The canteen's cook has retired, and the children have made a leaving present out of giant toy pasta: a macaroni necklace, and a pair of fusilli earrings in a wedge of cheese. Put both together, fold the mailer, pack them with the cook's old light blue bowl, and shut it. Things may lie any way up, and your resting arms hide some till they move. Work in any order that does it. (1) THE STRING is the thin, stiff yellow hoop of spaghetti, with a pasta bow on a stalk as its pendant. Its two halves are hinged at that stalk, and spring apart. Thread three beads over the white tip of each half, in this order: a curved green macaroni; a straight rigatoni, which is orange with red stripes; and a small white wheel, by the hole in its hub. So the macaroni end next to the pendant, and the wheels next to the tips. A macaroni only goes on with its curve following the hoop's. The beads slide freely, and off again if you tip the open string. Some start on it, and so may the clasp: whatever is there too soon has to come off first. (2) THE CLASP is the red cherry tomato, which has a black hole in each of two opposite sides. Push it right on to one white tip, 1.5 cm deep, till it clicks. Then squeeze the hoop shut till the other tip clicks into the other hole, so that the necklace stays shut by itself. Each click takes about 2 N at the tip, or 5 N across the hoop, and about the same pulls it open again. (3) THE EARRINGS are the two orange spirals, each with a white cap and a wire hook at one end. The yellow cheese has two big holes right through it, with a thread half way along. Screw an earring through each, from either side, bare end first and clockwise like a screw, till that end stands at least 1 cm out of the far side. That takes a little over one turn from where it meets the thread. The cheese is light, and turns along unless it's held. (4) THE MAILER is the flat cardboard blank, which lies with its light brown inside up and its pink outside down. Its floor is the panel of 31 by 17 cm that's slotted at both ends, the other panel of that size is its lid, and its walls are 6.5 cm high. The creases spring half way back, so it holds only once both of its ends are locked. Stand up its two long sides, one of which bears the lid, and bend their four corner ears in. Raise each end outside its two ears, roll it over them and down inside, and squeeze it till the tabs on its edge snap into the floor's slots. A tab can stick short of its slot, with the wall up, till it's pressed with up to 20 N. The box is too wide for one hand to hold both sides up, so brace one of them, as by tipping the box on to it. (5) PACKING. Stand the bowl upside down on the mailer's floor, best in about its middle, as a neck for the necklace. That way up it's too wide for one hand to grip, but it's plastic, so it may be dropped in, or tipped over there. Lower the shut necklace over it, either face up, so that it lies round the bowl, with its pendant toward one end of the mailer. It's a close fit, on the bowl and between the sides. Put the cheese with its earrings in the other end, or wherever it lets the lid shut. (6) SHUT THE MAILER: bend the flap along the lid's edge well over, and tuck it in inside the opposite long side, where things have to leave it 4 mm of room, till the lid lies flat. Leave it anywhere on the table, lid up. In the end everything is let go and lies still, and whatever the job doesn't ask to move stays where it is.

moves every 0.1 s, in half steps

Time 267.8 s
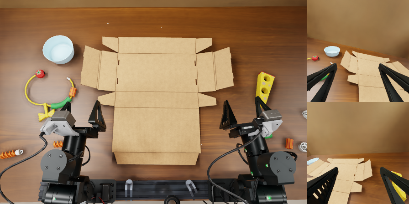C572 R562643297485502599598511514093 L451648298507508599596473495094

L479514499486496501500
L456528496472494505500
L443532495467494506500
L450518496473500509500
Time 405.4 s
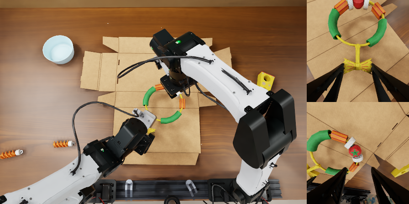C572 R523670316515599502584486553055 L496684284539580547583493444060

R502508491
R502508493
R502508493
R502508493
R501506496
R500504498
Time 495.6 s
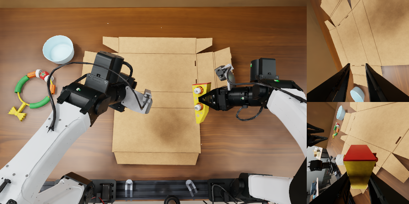C572 R540667306424563515563566540032 L485659310535584541468552421035

R573498513522474466490 L469544475470490468488
R565500515520478470490 L475542475472492472494
R572502515521476468490 L477542475472492470495
R580504509516476465490 L471544476470490468495
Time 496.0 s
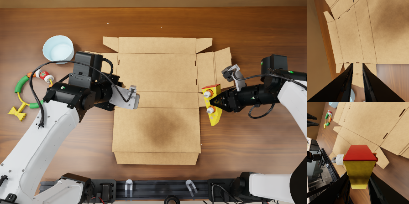C572 R551668304434575510568554549032 L475662311539584538484547413021

R571504511515480469490 L479544474472492472500
R575508510514478466490 L479550472470492468500
R581510505509476463490 L472556472467490467500
R572508507509480469490 L479552472468494469500
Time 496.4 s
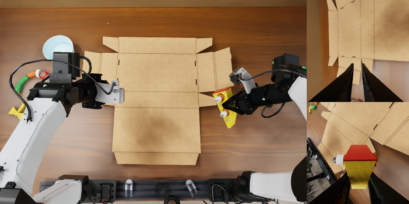C572 R562671302447584506571541557032 L465666312542583537500540408020

R578510508508480467490 L483550471470494468492
R583512502507478463490 L478548477471492464492
R575510504506482468490 L483542480475494467500
R579512501504480466490 L482538484477492466500
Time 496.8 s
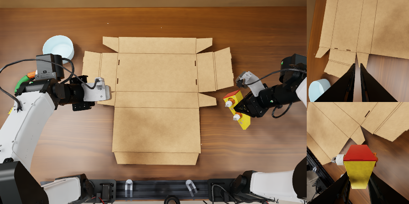C572 R572674300461592503572528564032 L457671311546583532514528405013

R586514499504480464490 L478534487479490464500
R577512502503482468490 L484528492481492465500
R581514501502482467490 L481524498485492465494
R586520499504480464490 L474520504485488465494
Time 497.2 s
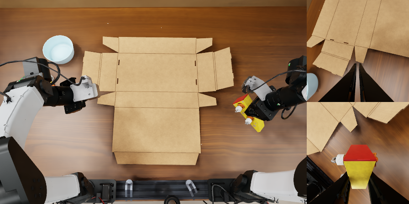C572 R583676298476597501570517570032 L448676311550582528527516405006

R580518499503482468490 L480518503488490466500
R578526489498482467490 L480520503488488466496
R576536483494482468490 L479518505488488466500
R573538480493482471490 L477520506488488466500
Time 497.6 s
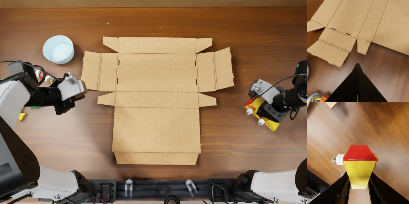C572 R595680298492600502566504575032 L439679311555579527539505408000

R555542482492486477490 L497514505495494472500
R536542487494490485490 L515506502501500477500
R522542490494492491490 L525500502503504481500
R518536491495496495490 L525502502503504481500
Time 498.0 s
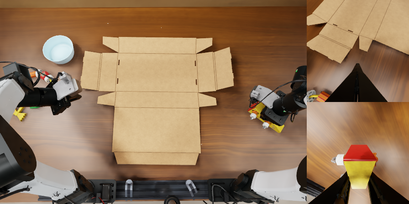C572 R600686297500600501562499578032 L437680311556578527542502409000

R517530494495496495490 L525502502502504481500
R515526494495498497490 L525502502502504481500
R514524497 L523500501502504485500
R511522495497498497490 L517498502503502489500
